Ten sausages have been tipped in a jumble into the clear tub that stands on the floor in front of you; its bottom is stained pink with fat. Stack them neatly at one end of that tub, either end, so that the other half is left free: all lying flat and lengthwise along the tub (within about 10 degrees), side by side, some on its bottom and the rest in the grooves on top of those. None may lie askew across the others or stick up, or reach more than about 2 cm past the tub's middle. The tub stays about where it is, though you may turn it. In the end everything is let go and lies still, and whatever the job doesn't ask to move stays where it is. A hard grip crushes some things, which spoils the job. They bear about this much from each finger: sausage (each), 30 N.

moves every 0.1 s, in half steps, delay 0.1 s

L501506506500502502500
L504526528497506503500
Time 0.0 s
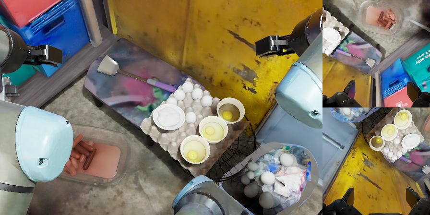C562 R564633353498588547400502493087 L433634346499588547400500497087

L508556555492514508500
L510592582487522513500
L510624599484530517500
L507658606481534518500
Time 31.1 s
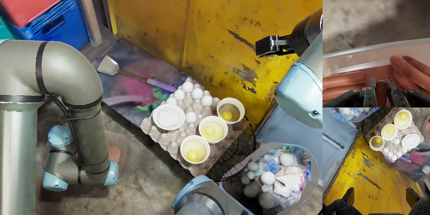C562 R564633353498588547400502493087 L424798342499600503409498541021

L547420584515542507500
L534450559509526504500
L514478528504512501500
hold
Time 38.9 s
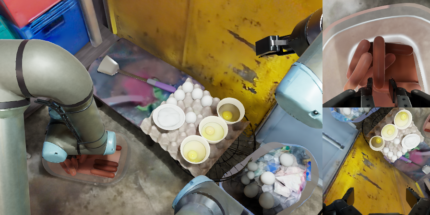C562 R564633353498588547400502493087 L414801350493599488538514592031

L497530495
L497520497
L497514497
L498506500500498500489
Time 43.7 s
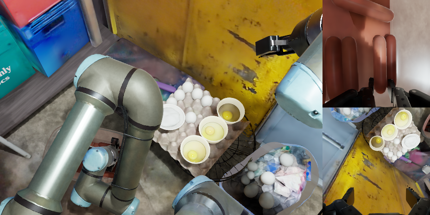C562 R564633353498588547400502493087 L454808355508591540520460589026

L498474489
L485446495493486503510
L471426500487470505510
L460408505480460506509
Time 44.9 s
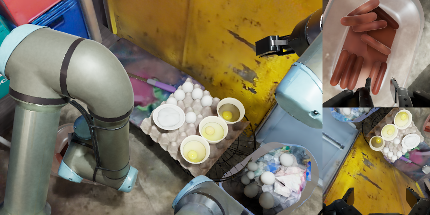C562 R564633353498588547400502493087 L441781354493598521486479597036

hold
L498504500498494498500
L491514502497482495500
L480526506494464492500
L467538509492448490500
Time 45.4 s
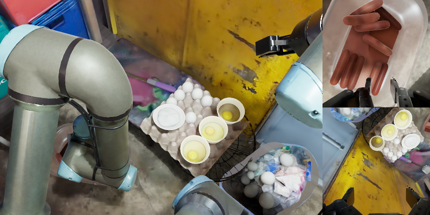C562 R564633353498588547400502493087 L440783355493598518476481595036

L459546511491434488500
L452554512489424485500
L450556511489420487500
L449554509489420487500
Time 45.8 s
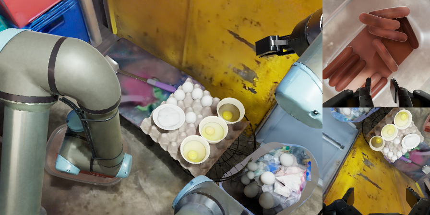C562 R564633353498588547400502493087 L432792357495600509435490575036

L452548505488426489500
L456540504490434490500
L464532504491450494500
L477520503495468497500
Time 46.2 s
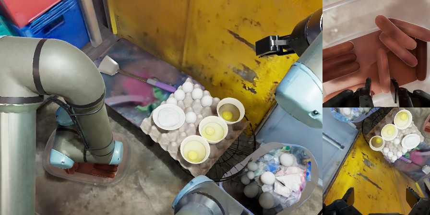C562 R564633353498588547400502493087 L424800357499600501409499542036

L489510502497486497500
hold
hold
hold
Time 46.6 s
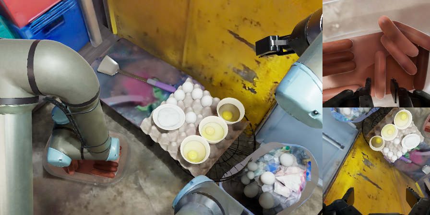C562 R564633353498588547400502493087 L422801358500600500407500536036

hold
L497510493
L495518487
L495518487
L497520493
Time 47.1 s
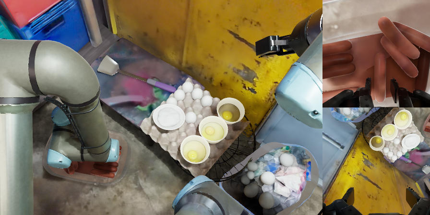C562 R564633353498588547400502493087 L422804356500600500407500536036

L500526498
L500532500
L500530500
L500520500
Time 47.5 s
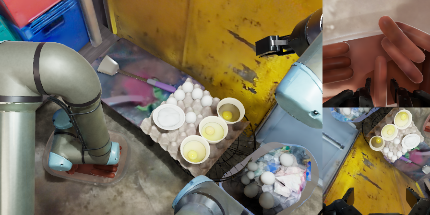C562 R564633353498588547400502493087 L422809356500600499407500536036

L500514500
L500506500500500502484
L500502502500500502484
L500500502500500500485
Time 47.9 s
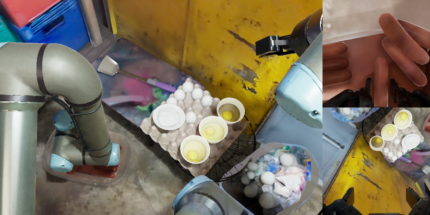C562 R564633353498588547400502493087 L422810356500600499407500536021

hold
L500490502
L500484502
L500460500
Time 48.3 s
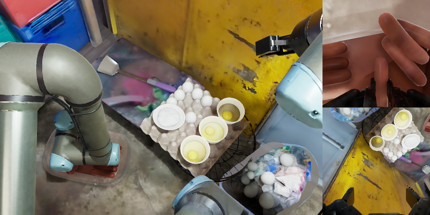C562 R564633353498588547400502493087 L422809356500600499407500536021

L500444500
L522426495500516500500
L541420491500532500500
L567418484500546500500
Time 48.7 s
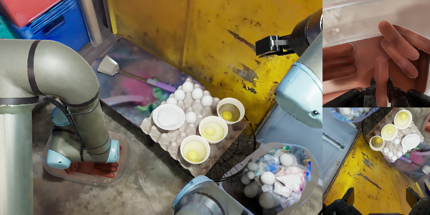C562 R564633353498588547400502493087 L425798355500600499410501544021

L575420484502546500500
L554450488502530500500
L522478495500512500500
hold
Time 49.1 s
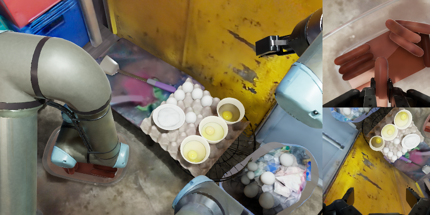C562 R564633353498588547400502493087 L435788353500600500421500562021

hold
hold
hold
L502500502502504500500
L504504501502512500500
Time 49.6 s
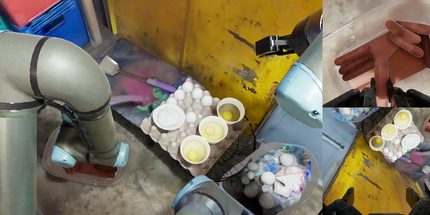C562 R564633353498588547400502493087 L434788353500600500421500562021

L509510498500526500500
L513518495498538500500
L517522496498550500500
L519526496500558500500
